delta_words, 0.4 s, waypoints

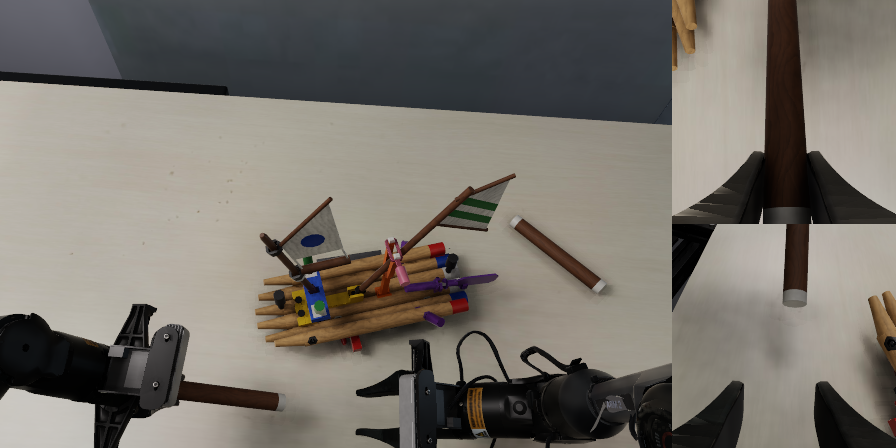R 40 660 161, -85 51 12, 6 -14 99, 38. L -196 621 179, 38 92 12, -10 17 -98, 22. Camera 734, 0 83 55, 100 0 0

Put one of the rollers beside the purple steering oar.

R right 0 open 1 L right 69 down 27 near 11 tipnear 3 cw 1 tipright 8 close 22
